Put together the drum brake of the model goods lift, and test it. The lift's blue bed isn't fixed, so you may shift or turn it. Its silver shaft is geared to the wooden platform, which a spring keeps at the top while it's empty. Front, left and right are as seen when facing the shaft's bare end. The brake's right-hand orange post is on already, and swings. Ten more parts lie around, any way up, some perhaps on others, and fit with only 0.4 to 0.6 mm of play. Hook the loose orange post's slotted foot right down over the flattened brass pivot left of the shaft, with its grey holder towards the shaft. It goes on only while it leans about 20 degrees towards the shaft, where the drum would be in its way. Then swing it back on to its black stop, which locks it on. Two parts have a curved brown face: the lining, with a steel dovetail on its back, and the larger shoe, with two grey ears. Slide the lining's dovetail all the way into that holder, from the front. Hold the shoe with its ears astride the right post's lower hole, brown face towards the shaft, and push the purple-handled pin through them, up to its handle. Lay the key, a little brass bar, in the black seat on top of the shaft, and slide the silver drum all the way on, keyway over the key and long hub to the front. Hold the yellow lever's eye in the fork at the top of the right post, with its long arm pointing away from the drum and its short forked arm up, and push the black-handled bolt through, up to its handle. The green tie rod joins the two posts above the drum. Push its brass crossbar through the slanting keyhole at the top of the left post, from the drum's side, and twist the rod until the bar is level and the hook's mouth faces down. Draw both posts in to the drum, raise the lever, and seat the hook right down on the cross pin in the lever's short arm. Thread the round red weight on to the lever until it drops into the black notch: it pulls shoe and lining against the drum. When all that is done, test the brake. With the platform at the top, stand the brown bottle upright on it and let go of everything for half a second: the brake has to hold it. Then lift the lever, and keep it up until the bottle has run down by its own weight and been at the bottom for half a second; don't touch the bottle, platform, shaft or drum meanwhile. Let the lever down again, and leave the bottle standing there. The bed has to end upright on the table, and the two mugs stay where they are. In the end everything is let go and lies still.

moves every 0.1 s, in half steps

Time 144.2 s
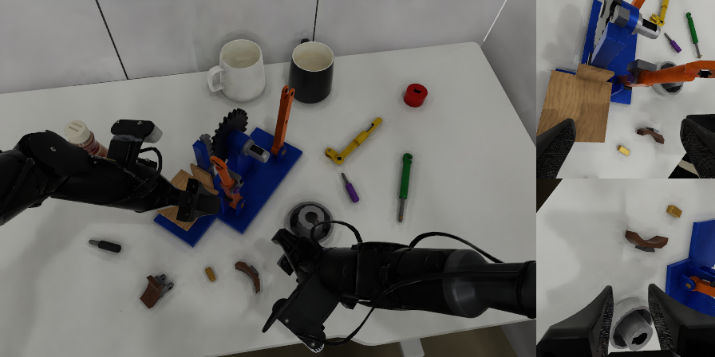C560 R509656302466589531424455547033 L473642322557579524579455459100

R515506477506468462500
R513506477506468462500
R509506476504466460500
R505508476502466460500
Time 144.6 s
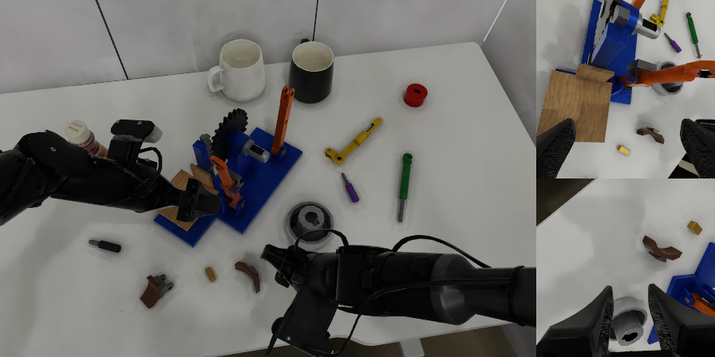C560 R509655299478593530410469530033 L473642322557579524579455459100

R499506478502464460505
R493504478500464462505
R481502479498462464500
R471502480498462464500
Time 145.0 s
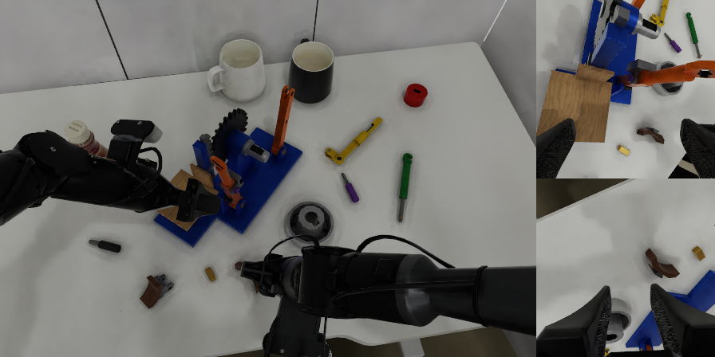C560 R505655296488595528402485510038 L473642322557579524579455459100

R481504483497472474500
R483506485497480480500
R487508489497484484500
R482508491497486486500
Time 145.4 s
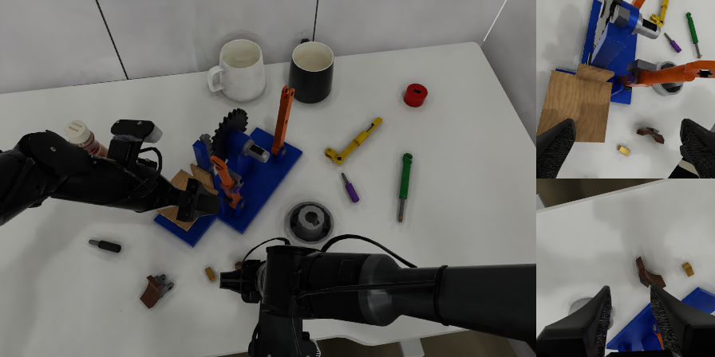C560 R500655295494596527400494498038 L473642322557579524579455459100

R486506491497488488500
R488506491497490488500
R491506489497492488500
R491508489497492488500
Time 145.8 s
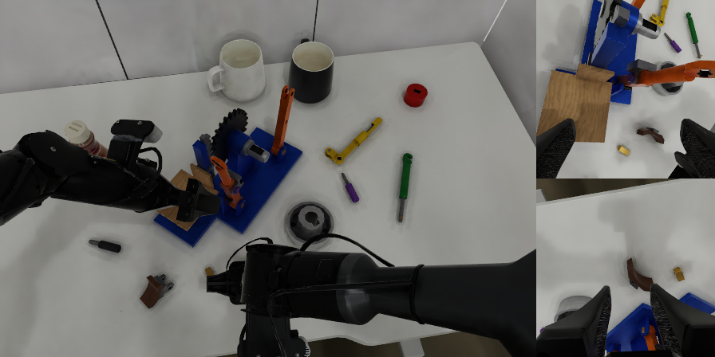C560 R497655295496596527400498493038 L473642322557579524579455459100

R493508490497492490500
R496508492497492490500
R502508492496494492500
R507508490496498494500
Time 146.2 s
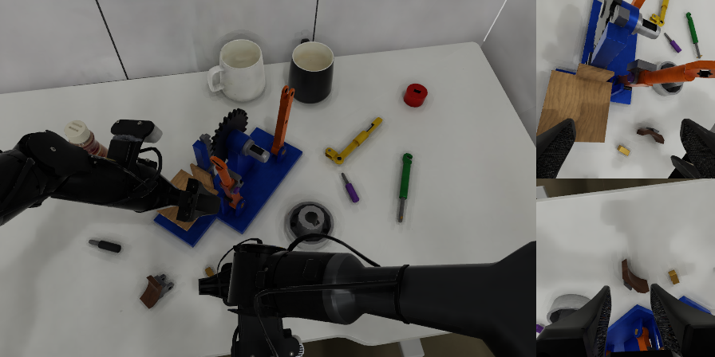C560 R495655295497596526401500490038 L473642322557579524579455459100

R509508490496500494500
R507508490496500494500
R506508492496500494500
R506506494
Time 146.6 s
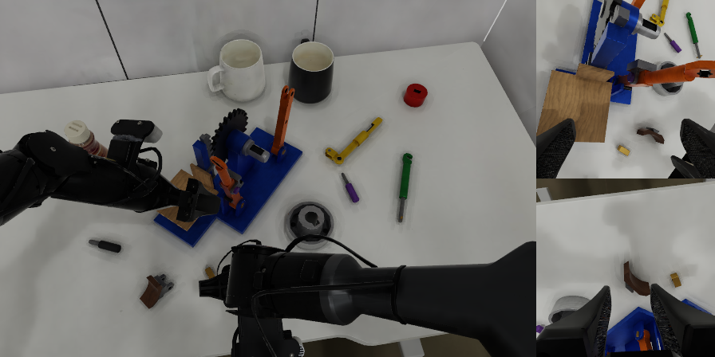C560 R495655294499597526401501490038 L473642322557579524579455459100

R504502496
hold
hold
hold
